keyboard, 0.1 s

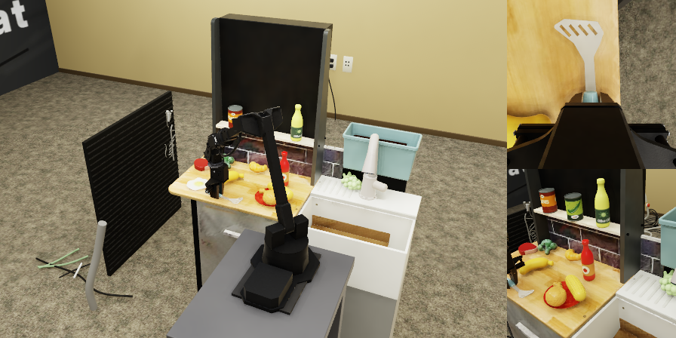R -106 763 1202, 0 100 1, -49 1 -87, 16. Camera 776, 0 49 87, 100 0 0

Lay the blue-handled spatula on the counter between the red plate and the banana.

> r10 s1 x16
